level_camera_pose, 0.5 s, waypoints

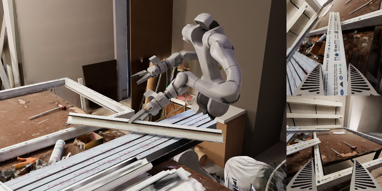R -55 635 2056, -88 36 -31, -34 -1 94, 119. L -57 752 1606, -77 60 -20, 28 61 75, 81. Camera 887, 0 34 94, 100 0 0
R486659764412536469466499594119 L486688651423560480528561575081

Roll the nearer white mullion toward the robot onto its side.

L486689656417545466521581555041
